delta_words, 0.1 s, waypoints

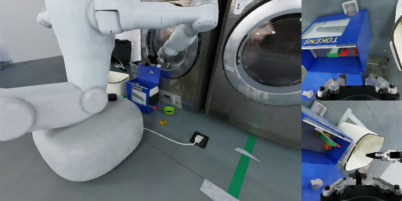R -47 316 1116, -59 54 60, -74 -66 -13, 6. L -223 395 1233, 62 76 20, -57 27 78, 29. Camera 728, 0 49 87, 100 0 0

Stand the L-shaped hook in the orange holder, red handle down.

R left 21 down 4 away 19 tipnear 15 cw 15 tipleft 13 close 6 L right 12 down 11 away 7 tipaway 6 cw 4 tipleft 5 open 1
